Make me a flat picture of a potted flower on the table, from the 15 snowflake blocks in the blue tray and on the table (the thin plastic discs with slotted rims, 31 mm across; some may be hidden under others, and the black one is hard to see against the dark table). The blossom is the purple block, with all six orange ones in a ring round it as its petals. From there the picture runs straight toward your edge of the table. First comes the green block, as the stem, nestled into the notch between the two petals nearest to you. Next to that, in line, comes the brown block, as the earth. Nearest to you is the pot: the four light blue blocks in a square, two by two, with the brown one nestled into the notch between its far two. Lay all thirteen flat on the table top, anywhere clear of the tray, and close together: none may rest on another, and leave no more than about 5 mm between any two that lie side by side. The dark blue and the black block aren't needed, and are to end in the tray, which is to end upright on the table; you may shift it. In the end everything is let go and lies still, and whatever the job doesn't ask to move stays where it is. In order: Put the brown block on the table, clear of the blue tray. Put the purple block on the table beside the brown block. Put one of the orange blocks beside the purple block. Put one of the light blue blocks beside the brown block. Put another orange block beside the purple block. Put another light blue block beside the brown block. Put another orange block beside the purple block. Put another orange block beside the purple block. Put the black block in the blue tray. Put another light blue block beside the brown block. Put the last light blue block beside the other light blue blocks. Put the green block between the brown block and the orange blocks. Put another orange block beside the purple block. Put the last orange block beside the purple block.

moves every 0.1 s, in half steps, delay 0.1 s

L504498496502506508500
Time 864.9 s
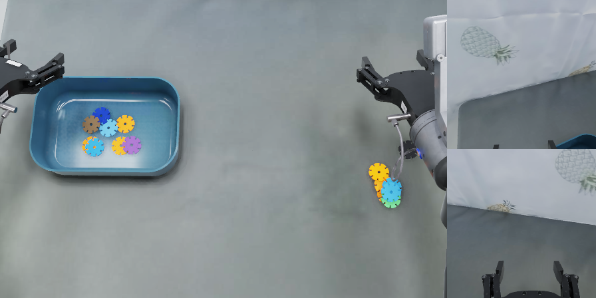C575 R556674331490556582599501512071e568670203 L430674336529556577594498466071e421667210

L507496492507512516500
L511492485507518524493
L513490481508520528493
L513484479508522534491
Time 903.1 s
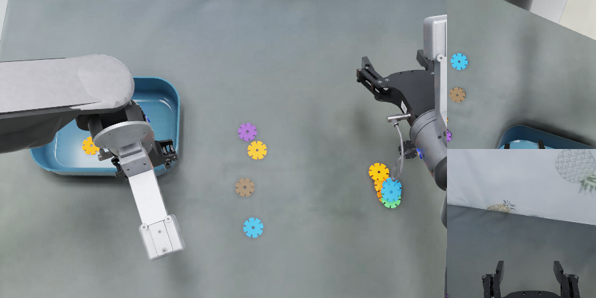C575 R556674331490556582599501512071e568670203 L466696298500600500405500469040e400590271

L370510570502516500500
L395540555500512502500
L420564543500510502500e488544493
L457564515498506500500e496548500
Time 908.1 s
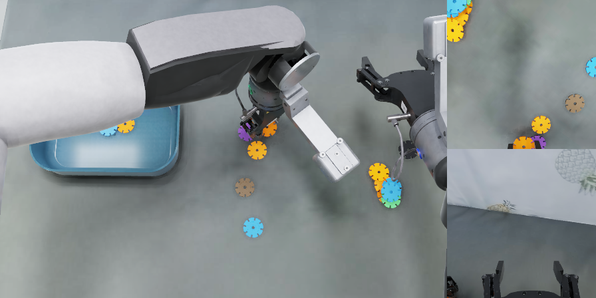C575 R556674331490556582599501512071e568670203 L513710317500600500422500437030e445607287

L500524500
L500512498
L500506500
L502506500
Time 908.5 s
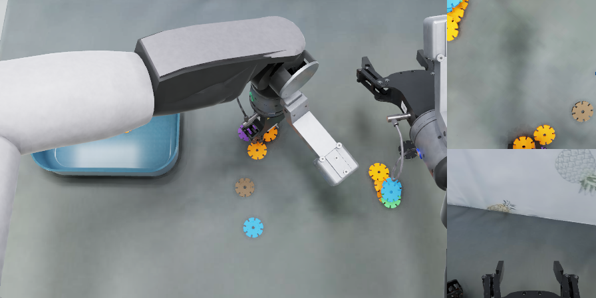C575 R556674331490556582599501512071e568670203 L513714317500600500423500437030e447610287

L502504500
hold
hold
hold
L500502498500498500514
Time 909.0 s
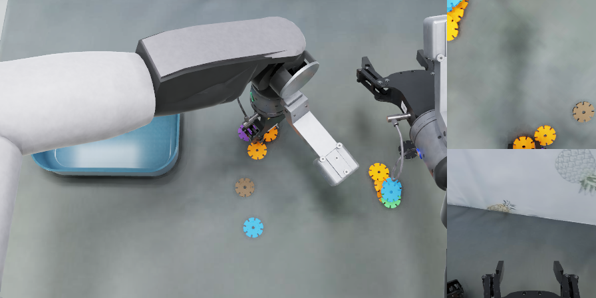C575 R556674331490556582599501512071e568670203 L514714317500600500423500437030e447611287

hold
L500500498500500500496
L500500498500500500491
L500500500500500500493
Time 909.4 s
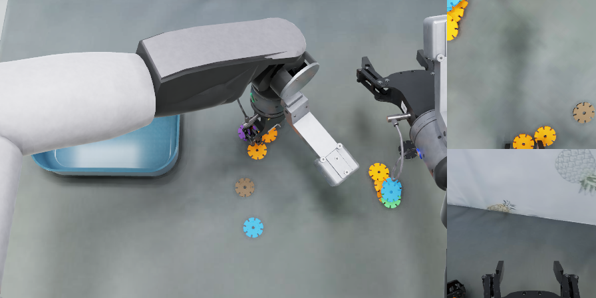C575 R556674331490556582599501512071e568670203 L514715317500600500423500436035e447611287

hold
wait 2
L494472500500502500509
L490442501500504500509
L459414511500508500506
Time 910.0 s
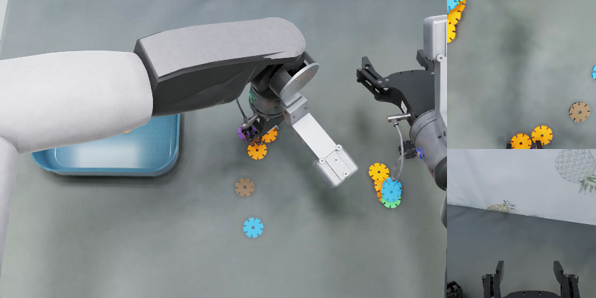C575 R556674331490556582599501512071e568670203 L513712316500600500422500437036e445608287

L427402517502510500500
L391426523502510500500
L375454522502510500500
L361482519500510502500
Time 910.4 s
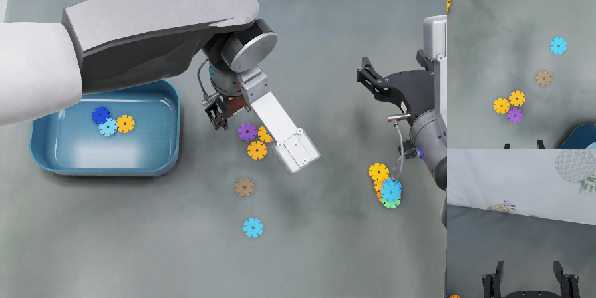C575 R556674331490556582599501512071e568670203 L497697318500600500418500443040e430598286

L361492519500512500500
L361496519502510500500e413472459
L361496519502510500500e419474457
L361504519500510502500
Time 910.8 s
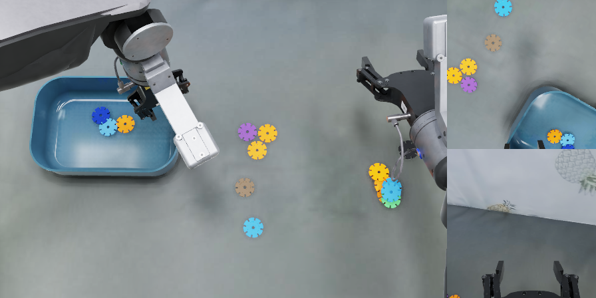C575 R556674331490556582599501512071e568670203 L470696322500600500413500451040e411593279

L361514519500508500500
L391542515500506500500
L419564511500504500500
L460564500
